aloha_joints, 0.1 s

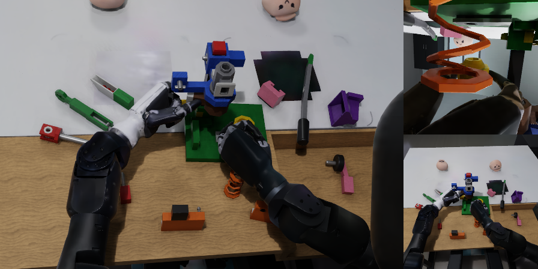R joints -33 -16 54 -8 -131 -8 29, 494 -33 94, 93 -29 -23, 28 96 -6, 39, tips -3 91 169, -5 148 186, -16 93 120, -33 96 122, -55 97 120. L joints -34 14 -4 27 -27 6 -33, 527 64 155, -14 -95 27, 99 -15 -2, 16, tips 0 114 157, 0 155 167, 8 104 106, 27 105 107, 46 109 110. Camera 3 195 849, 53 -16 -83, -9 -99 13
[-0.600, 0.251, -0.077, 0.469, -0.478, 0.108, -0.569, 0.18, 0.000, 0.114, 0.157, 0.000, 0.155, 0.167, 0.008, 0.104, 0.106, 0.027, 0.105, 0.107, 0.046, 0.109, 0.110, -0.572, -0.284, 0.938, -0.131, -2.295, -0.146, 0.500, 0.45, -0.003, 0.091, 0.169, -0.005, 0.148, 0.186, -0.016, 0.093, 0.120, -0.033, 0.096, 0.122, -0.055, 0.097, 0.120]

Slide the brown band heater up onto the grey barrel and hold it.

[-0.600, 0.251, -0.077, 0.469, -0.478, 0.108, -0.569, 0.00, 0.000, 0.114, 0.157, 0.000, 0.156, 0.167, 0.008, 0.104, 0.106, 0.027, 0.105, 0.107, 0.046, 0.109, 0.110, -0.603, -0.177, 0.970, -0.023, -2.352, -0.099, 0.551, 0.00, -0.003, 0.091, 0.170, -0.005, 0.148, 0.186, -0.016, 0.093, 0.120, -0.033, 0.096, 0.122, -0.055, 0.097, 0.120]
